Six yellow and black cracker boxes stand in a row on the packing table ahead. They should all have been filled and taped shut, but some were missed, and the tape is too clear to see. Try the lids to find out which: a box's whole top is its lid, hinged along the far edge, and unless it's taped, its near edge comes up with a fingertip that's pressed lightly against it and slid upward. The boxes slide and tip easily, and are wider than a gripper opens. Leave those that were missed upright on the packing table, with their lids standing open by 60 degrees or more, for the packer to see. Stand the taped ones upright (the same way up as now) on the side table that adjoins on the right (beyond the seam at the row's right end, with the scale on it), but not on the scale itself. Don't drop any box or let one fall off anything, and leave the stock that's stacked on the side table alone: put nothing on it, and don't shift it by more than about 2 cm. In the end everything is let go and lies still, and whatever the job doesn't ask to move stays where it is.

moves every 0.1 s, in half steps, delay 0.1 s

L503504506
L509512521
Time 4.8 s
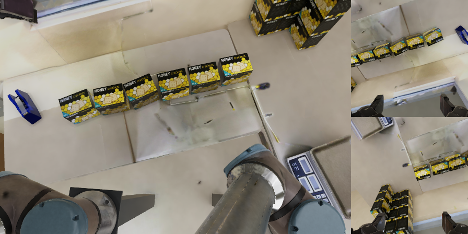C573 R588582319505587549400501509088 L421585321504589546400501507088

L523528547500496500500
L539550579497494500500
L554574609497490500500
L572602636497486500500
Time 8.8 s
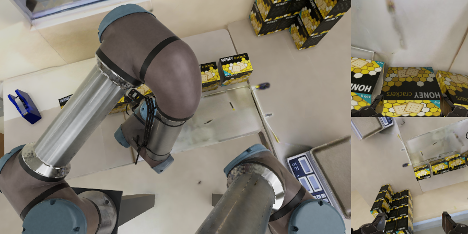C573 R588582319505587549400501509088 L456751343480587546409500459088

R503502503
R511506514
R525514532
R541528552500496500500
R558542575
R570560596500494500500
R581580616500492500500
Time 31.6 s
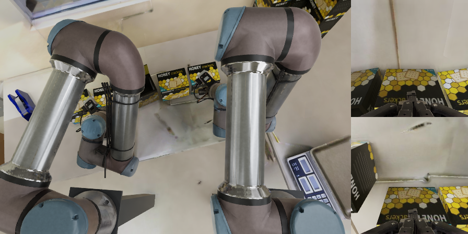C573 R529756361490586549402500480000 L414757334490586549402500479000

R497542517 L494536520
R495538521 L492530524
R494528525 L491520528
R491522528 L491514531
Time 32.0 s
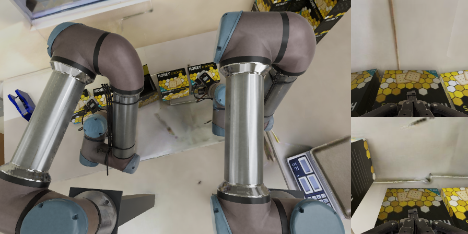C573 R529761364490586549402500480000 L413761336490586549402500479000

R491516528 L492510530
R491512528 L494504531
R492504524 L495494524
R494498520 L497482520
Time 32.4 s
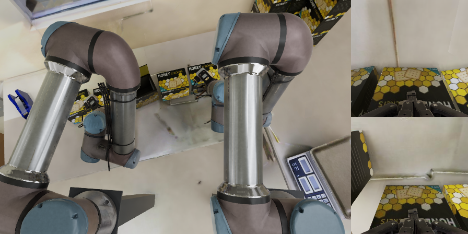C573 R528762367490586549402500480000 L412762339490587549402500479000

R495486515 L497472514
R495472513 L497464511
R497464511 L497460506
R498460507 L497456506
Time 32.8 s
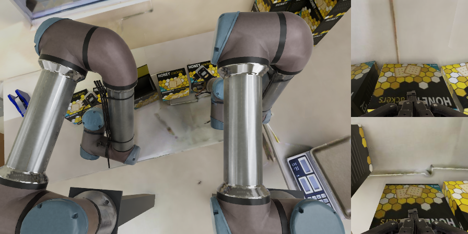C573 R528761370490587549402500480000 L412760342490587549402500479000

R498458504 L498456504
R497456503 L498454504
R497456503 L497460503
R497456503 L497464503
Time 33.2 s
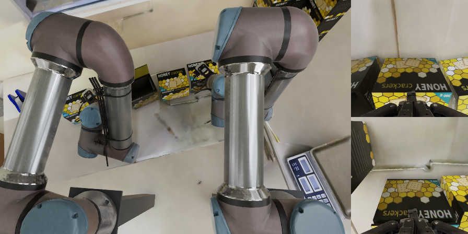C573 R528756371490587549402500480000 L412754343490587549402500479000

R499466501 L499476501
R497478500 L499484499
R499488499 L499492499
R499494499 L499496499
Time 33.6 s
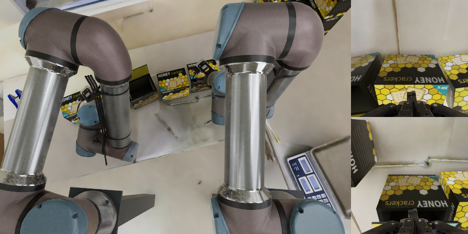C573 R527752372490587549402500480000 L412751343490587549402500479000

hold
hold
hold
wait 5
R502504496 L498502510490500498540
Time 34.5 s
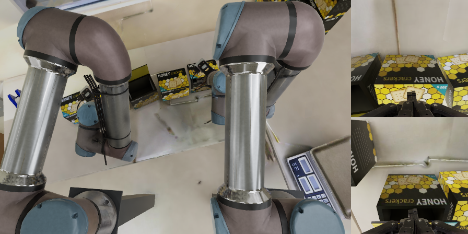C573 R527751372490587549402500480000 L411750343490587549402500479000

R503506492 L494502520482500495540
R503508486 L491502531472498494540
R503510483 L488502539468498492540
R505512482500498500500 L485502542463498491532
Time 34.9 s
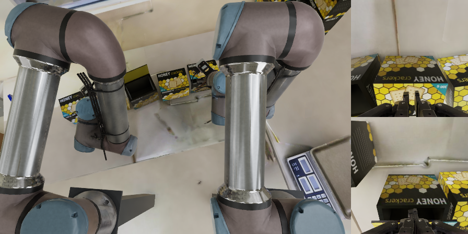C573 R527751371490587549402500480000 L411751345491590543402500479018

R505512482 L486502544463498491517
R505514482 L486502544462498489500
R505516482 L486500544462498489500
R505518485 L485500545461496491500
